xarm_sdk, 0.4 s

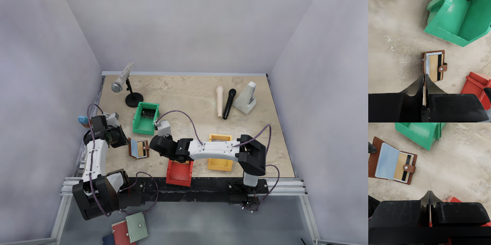R 176 120 112, 62 40 -67, 44 -89 -13, 0. L 210 305 83, 50 -23 -84, 19 -91 36, 2. Camera -161 20 962, 48 -1 -87, 0 -100 1
right.set_servo_cartesian([176.1, 120.4, 111.8, -169.0, -46.9, 18.0])
right.set_gripper_position(0)
left.set_servo_cartesian([210.0, 305.0, 83.1, 156.5, -24.3, 21.7])
left.set_gripper_position(21)

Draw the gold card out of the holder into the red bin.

right.set_servo_cartesian([164.4, 177.1, 98.8, -166.6, -48.2, 18.2])
left.set_servo_cartesian([214.8, 298.0, 81.6, 148.6, -24.3, 22.2])
left.set_gripper_position(0)
